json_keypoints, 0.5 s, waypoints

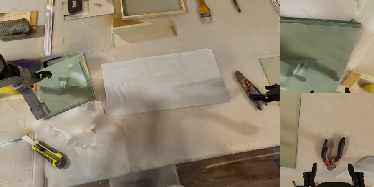R 336 -507 47, 51 15 -85, -28 96 1, 70. L 537 346 46, 36 9 -93, -35 94 -4, 70. Camera 155 -11 700, 37 -5 -93, -17 -99 -1
{"right": {"points": [274.8, -525.0, 149.0, 348.5, -549.9, 47.2, 323.7, -463.7, 47.7]}, "left": {"points": [493.4, 334.4, 156.8, 521.4, 388.0, 43.8, 552.8, 303.3, 47.5]}}

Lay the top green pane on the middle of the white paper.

{"right": {"points": [297.2, -438.0, 178.6, 370.5, -464.7, 76.8, 347.8, -377.2, 77.7]}, "left": {"points": [493.5, 334.6, 157.8, 521.8, 388.8, 45.1, 553.0, 304.0, 48.4]}}
